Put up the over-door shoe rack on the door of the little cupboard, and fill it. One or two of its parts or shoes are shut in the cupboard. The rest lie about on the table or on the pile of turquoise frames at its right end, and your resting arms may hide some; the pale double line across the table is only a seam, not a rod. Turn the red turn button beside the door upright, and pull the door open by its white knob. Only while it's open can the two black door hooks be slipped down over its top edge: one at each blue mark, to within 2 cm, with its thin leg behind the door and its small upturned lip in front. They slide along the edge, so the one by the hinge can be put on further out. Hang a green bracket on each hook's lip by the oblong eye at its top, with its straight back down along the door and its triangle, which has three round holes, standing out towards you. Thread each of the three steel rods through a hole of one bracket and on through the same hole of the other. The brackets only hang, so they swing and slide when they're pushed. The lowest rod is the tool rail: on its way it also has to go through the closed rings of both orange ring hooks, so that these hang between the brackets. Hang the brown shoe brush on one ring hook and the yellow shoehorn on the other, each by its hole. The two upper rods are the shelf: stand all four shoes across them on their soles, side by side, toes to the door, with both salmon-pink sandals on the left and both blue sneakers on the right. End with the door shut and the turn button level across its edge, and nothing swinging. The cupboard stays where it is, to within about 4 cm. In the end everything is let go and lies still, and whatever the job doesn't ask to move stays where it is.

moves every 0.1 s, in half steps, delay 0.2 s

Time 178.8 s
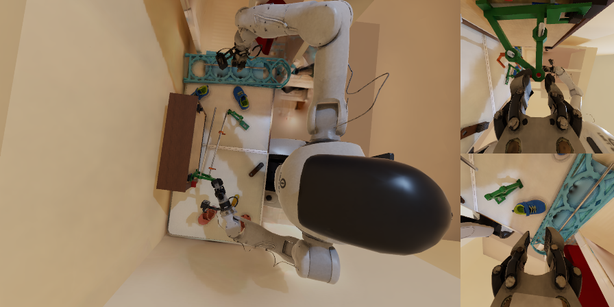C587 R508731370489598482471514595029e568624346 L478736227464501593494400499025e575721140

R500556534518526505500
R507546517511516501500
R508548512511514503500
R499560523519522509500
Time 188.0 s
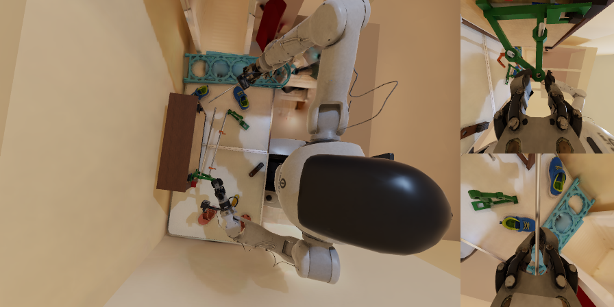C587 R513737353443582489445472578007e571615341 L478736227464501593494400499025e575721140

R483468432504476499493
R487478460503486501493
R485482461502488499493
R481480445504482499493
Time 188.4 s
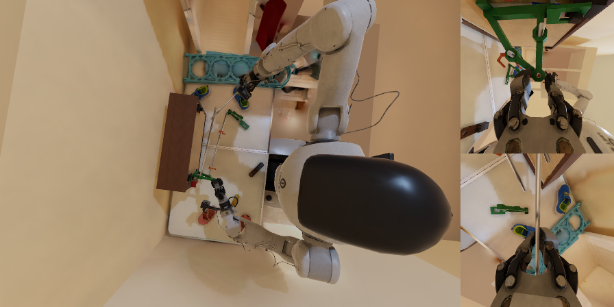C587 R510730339446582481432470567007e568607333 L478736227464501593494400499025e575721140

R473474433504476499493
R485484459502486499493
R481488460504488499493
R474488445506484498493
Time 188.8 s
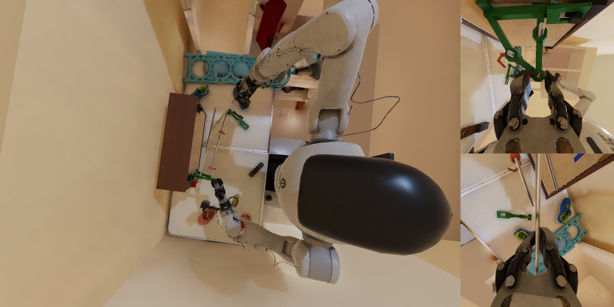C587 R506727329449583476424470558007e567604329 L478736227464501593494400499025e575721140

R466484431505480496493
R480492458503488497493
R479494459506488498493
R473494448507486496493
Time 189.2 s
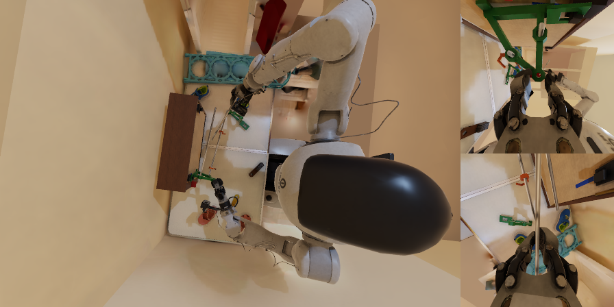C587 R501724319453584474418469549007e564602324 L478736227464501593494400499025e575721140

R466492433507482496493
R479496459503488497493
R477494459503488497493
R467494450507486496493
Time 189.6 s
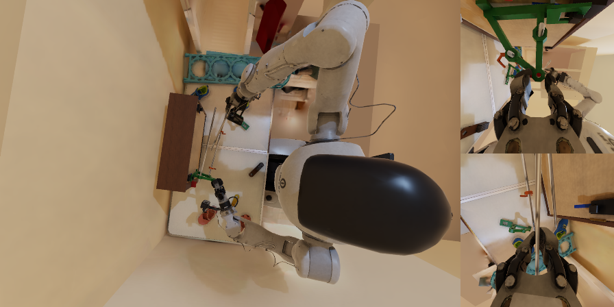C587 R496723309458587473413469539007e560600320 L478736227464501593494400499025e575721140

R461492437509482495493
R477494461505488496493
R475496462504488499493
R472498457506488498493
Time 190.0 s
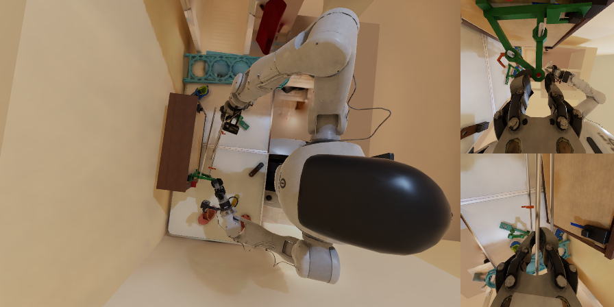C587 R490722299463589473409471529007e555600314 L478736227464501593494400499025e575721140

R470496453505488496493
R478496463503490497493
R479502473502494499493e486506494
R483506478
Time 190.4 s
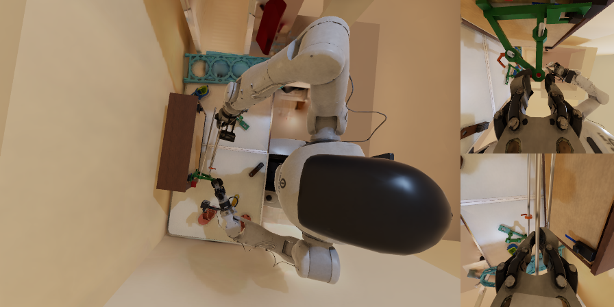C587 R485721291467590473406472521007e551600310 L478736227464501593494400499025e575721140

R488506481502498499493
R489504485
R489504487
R490504488
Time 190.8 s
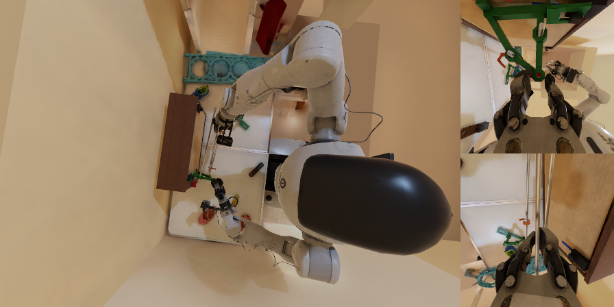C587 R483722286468591474406472518007e548601308 L478736227464501593494400499025e575721140

R491504490
R488504489
R491502492
R497500497
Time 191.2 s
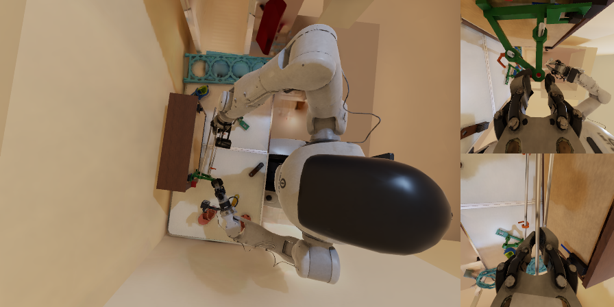C587 R481723284468591474406472518007e546602307 L478736227464501593494400499025e575721140

hold
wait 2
R510506499
R520514496
R530518495
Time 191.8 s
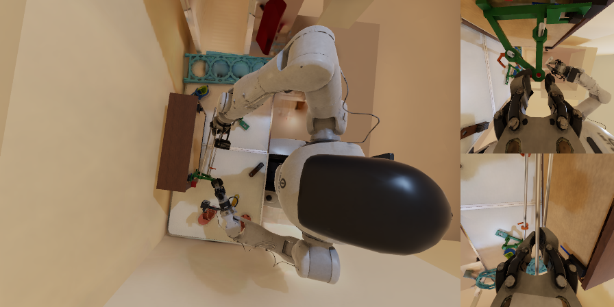C587 R480723283468591474406472518007e545602307 L478736227464501593494400499025e575721140

R530520495
R530518495
R526516496
R522514497
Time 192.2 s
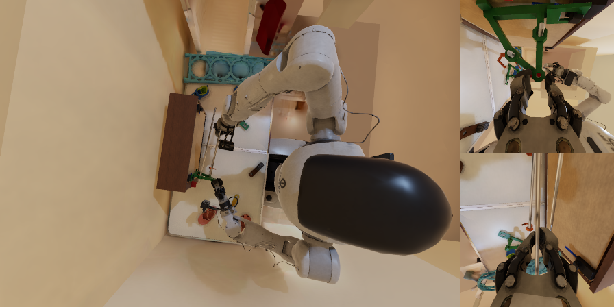C587 R485726282467591474406471518007e545602307 L478736227464501593494400499025e575721140

R515512495
R512510492
R508506491
R505504488
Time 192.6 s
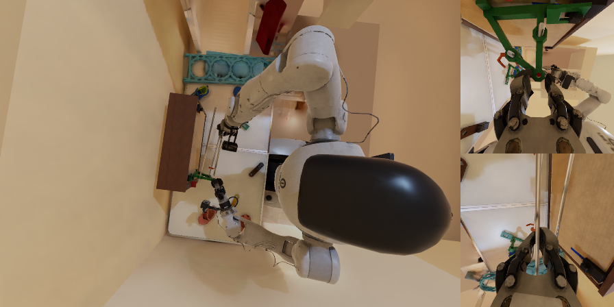C587 R488728281467591474406471518007e545602307 L478736227464501593494400499025e575721140

R500504485e495506506
R501504489e496506508
R500502494
hold
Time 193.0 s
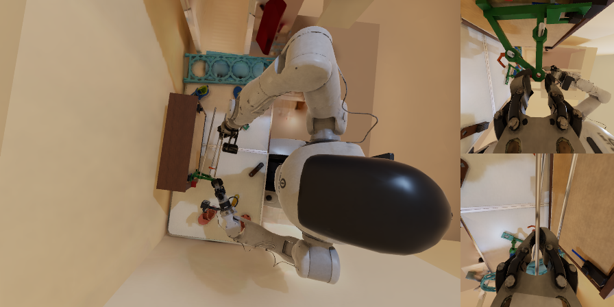C587 R489729279468591474406472518007e544603307 L478736227464501593494400499025e575721140

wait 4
R499500496
R498500492
R496500489
R496502489
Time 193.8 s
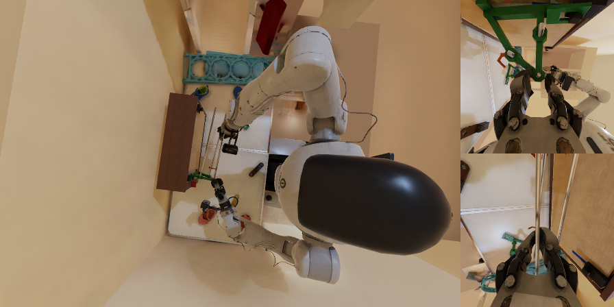C587 R489729278468591474406472518007e544603307 L478736227464501593494400499025e575721140

R496502489
R497502490
R496500489
R498502488
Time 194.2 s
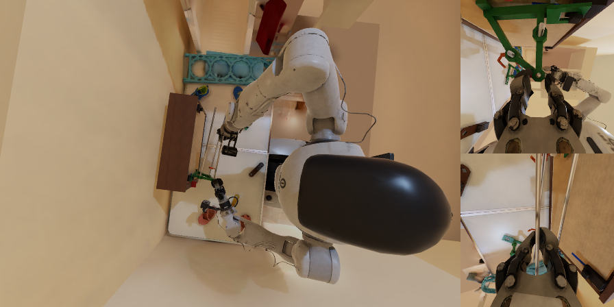C587 R488729276468591474406472518007e543604306 L478736227464501593494400499025e575721140

R498502494
R499500498
hold
hold
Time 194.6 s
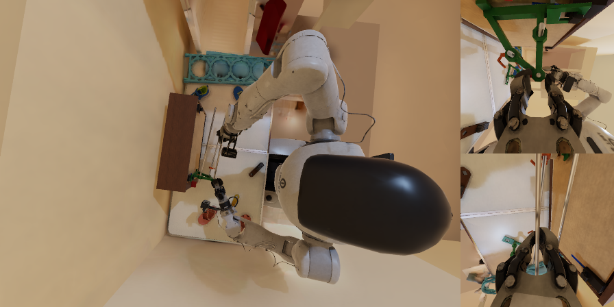C587 R488730274468591474406472518007e542604306 L478736227464501593494400499025e575721140

hold
R499502492500498500493
R496506482497498499493
R495508477496500499493
R497508476
R497508476496500501493
R495508478
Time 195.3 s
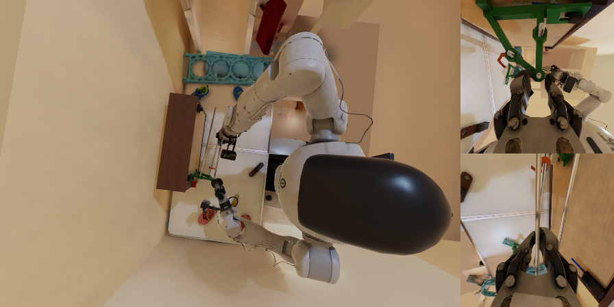C587 R487730271468591472406472519007e540605305 L478736227464501593494400499025e575721140

R498506486
R499506490498500501493
R499508490496500501493
R498508486
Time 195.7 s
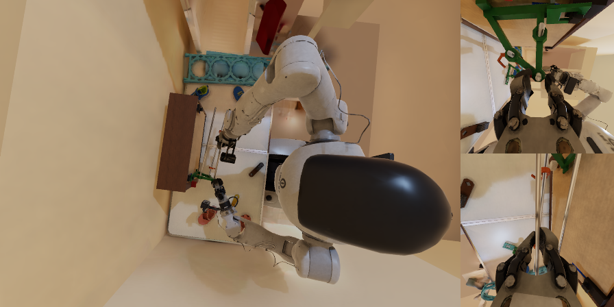C587 R486732267468590471406472519007e538606304 L478736227464501593494400499025e575721140

R499510490494500500493
R501514496490500501493e491518524
R500512500492502501493e495516523
R502506499
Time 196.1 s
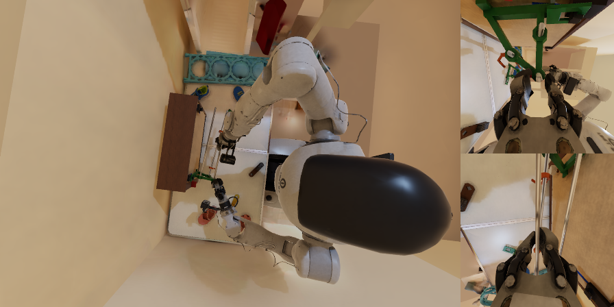C587 R486733265467589468406472520007e537608305 L478736227464501593494400499025e575721140

hold
hold
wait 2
R500500500500500500523
R500500500500500500523
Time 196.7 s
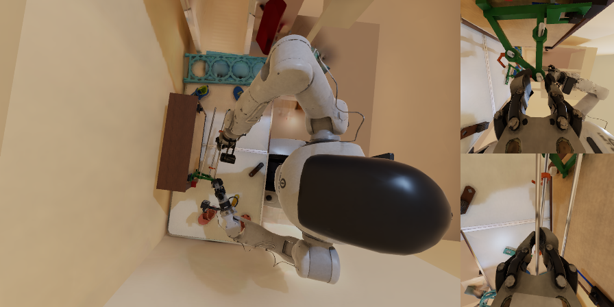C587 R486734265467588466406473521007e536610307 L478736227464501593494400499025e575721140

R500500500500500500518
hold
hold
hold
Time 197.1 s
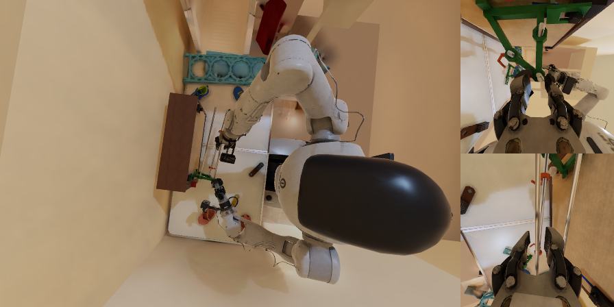C587 R486734265466588466406473521029e537609308 L478736227464501593494400499025e575721140

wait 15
R520466523
R540432546498502501500
R539460557492510501500
R536504554487514500500e536508562
R543530556487516498500e521524567
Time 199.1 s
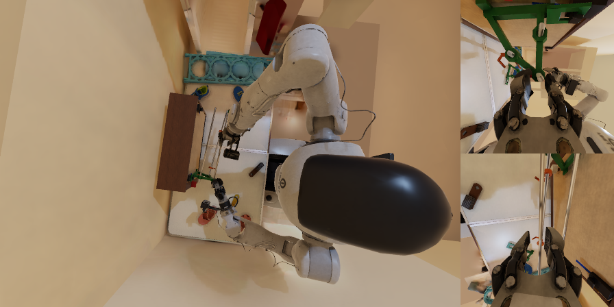C587 R491728271467587465406473523029e544605311 L478736227464501593494400499025e575721140

R530520535491510499500
R532524534492510496500
R537528543489512497500
R544536553486516496500
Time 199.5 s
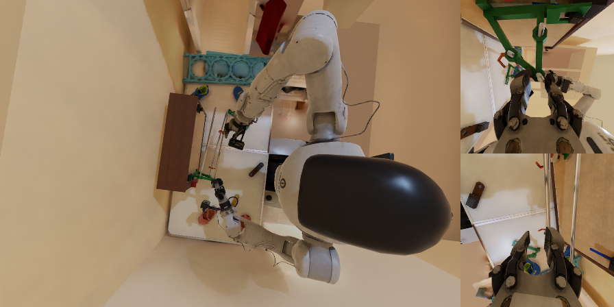C587 R497731280464585461409476532029e549607322 L478736227464501593494400499025e575721140

R530524535491512497500
R530526535492510496505
R535530544489512499505
R541538556489516497500e522536550
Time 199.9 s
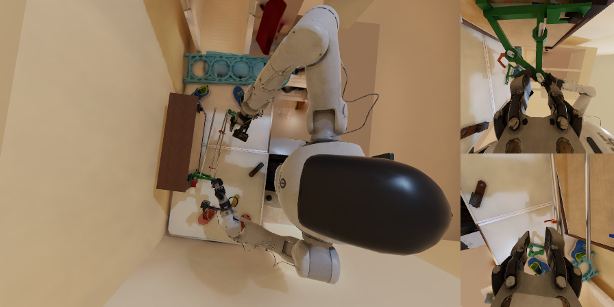C587 R504736288462582457411480541030e551612329 L478736227464501593494400499025e575721140

R527526540492510496500e517526534
R524526536491510499500
R529532545489512499500
R539542557488516495500
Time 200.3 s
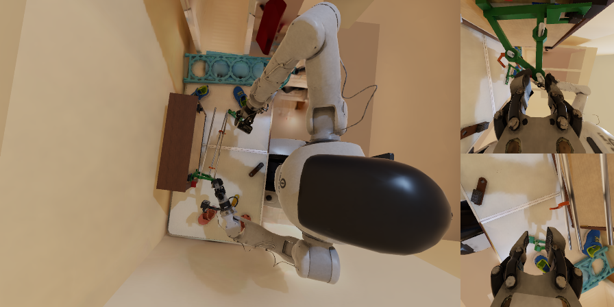C587 R510742296459579454414484549034e555617336 L478736227464501593494400499025e575721140

R525528538492512496500
R520532538493510498500
R520540544489512499500
R528554556491516497500
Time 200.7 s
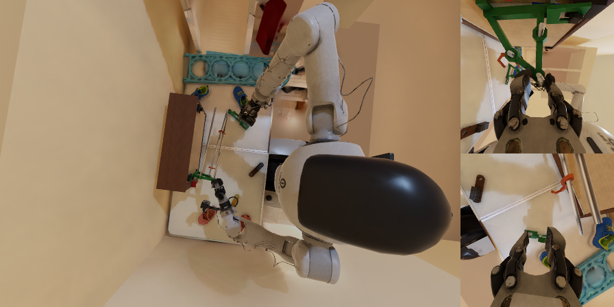C587 R516748305456576452419489557034e557624342 L478736227464501593494400499025e575721140

R520536536495510497500
R512542530495508497500
R503552530493508498500
R505558534493510498500
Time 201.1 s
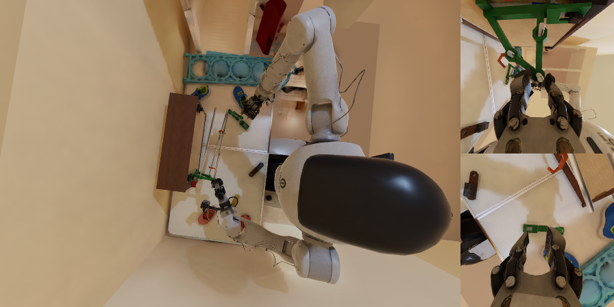C587 R519756313453574451423494564034e560633347 L478736227464501593494400499025e575721140

R503540524496506499500
R502536512
R497534503
R499532503
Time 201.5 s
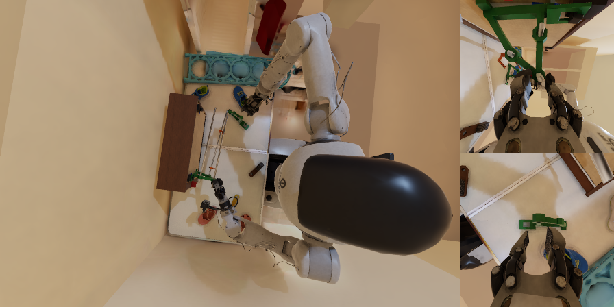C587 R520765318452572451427497568034e562643352 L478736227464501593494400499025e575721140

R499526503500502500500
R501520502
R501518502
R499518503
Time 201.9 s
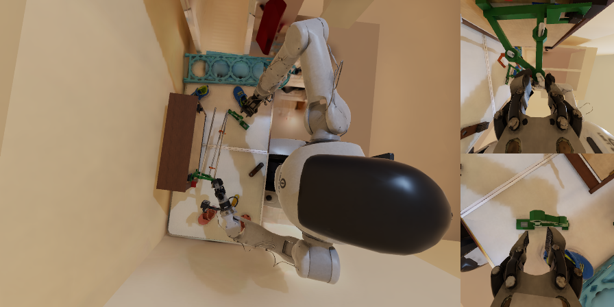C587 R519770318451572451427498568034e564649353 L478736227464501593494400499025e575721140

R499518504
R501516504
R501512502
R501506502
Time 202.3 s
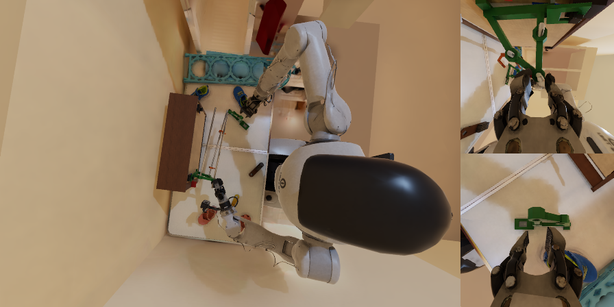C587 R519774318451572451427497568034e564652354 L478736227464501593494400499025e575721140

R501504502
hold
hold
hold
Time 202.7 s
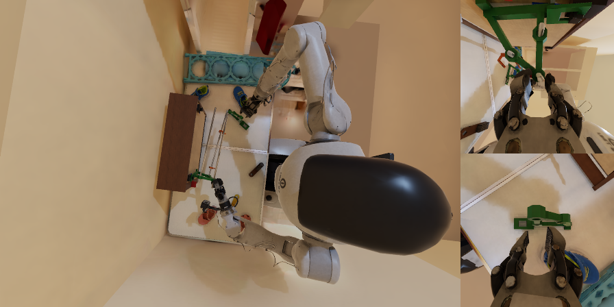C587 R519775318451572451427497568034e564654354 L478736227464501593494400499025e575721140

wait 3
R496518495
R493534490
R496530493
R495522491
R490518488
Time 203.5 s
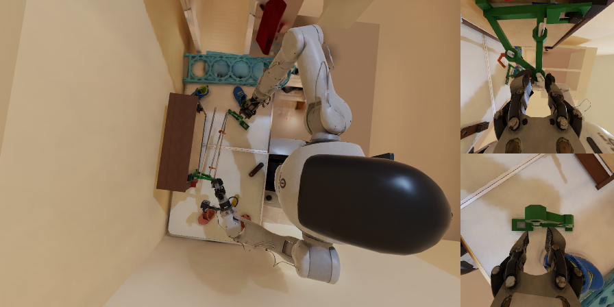C587 R518779318451572451427497568034e563657354 L478736227464501593494400499025e575721140

R489516487
R495510491
R496508493
R494510494
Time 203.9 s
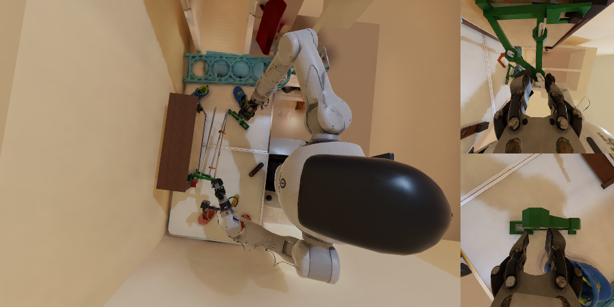C587 R516782316451572451427497568034e560660353 L478736227464501593494400499025e575721140

R491512492
R493510492
R493510492
R494506494
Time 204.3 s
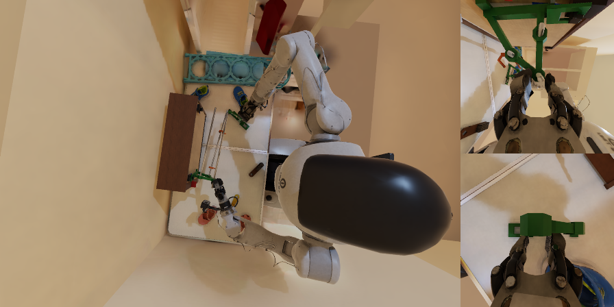C587 R515784314451572451427497568034e558662352 L478736227464501593494400499025e575721140

R497502497497500499473
R497500499498500501473
R497498499500500500481
R499498498500500500481
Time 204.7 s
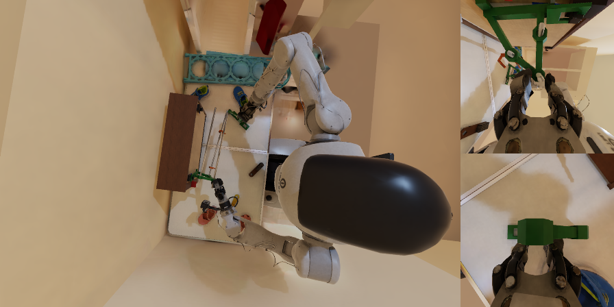C587 R515785314452572451427498568026e557663351 L478736227464501593494400499025e575721140

R499498498500500500481
hold
hold
hold
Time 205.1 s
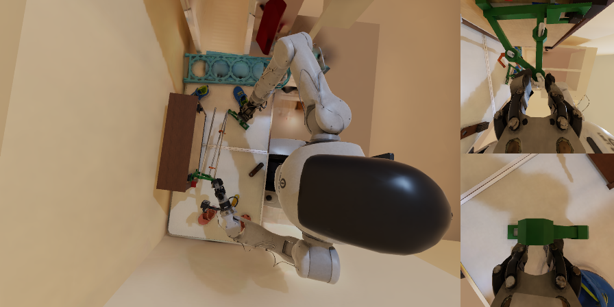C587 R514785314452572451427498568026e557663351 L478736227464501593494400499025e575721140

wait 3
R514488485498490501490
R531476471498478501490
R540482462500472500490
R541492458500470500490
R545498456500470500490
R540498462500474500490e495500497
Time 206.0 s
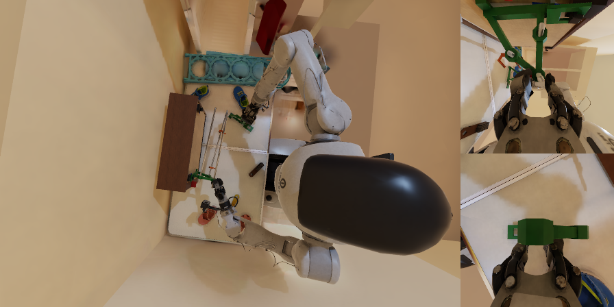C587 R521782308460572444417498556026e556660351 L478736227464501593494400499025e575721140

R531498471498480501490e500502500
R521500479498486501490
R521502479500486500490
R519504481499488498490
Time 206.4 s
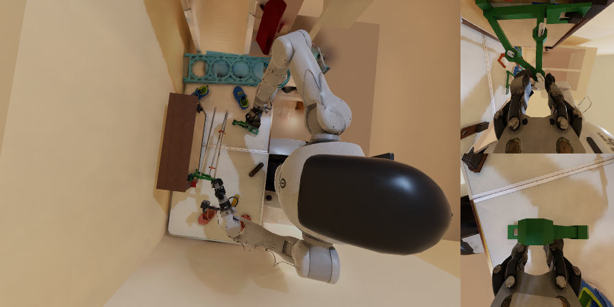C587 R528782301470572438409498541026e554660350 L478736227464501593494400499025e575721140

R519504486499490498490
R517504488500490500490
R512502490500492500490
R508506493
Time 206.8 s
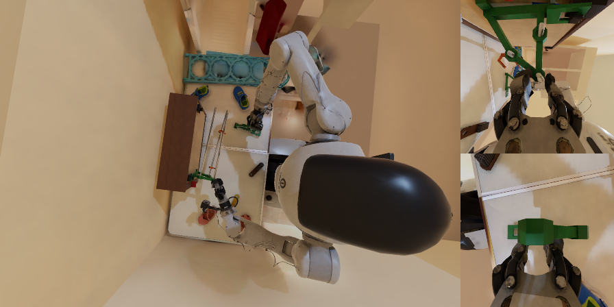C587 R531782298475572435406498534026e552661349 L478736227464501593494400499025e575721140

R505512496
R504516499
R502510499
hold
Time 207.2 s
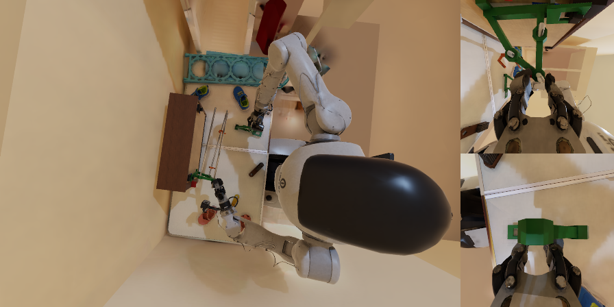C587 R532784297477572435405498531026e551662349 L478736227464501593494400499025e575721140

hold
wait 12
R500502500
hold
R500502500500500500516
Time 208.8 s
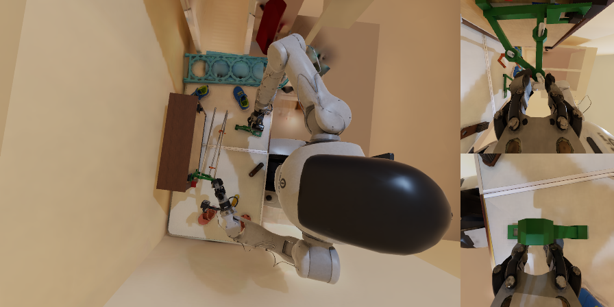C587 R533785297477572435405498531026e551663348 L478736227464501593494400499025e575721140

R500500500500500500516
R500500500500500500513
hold
hold
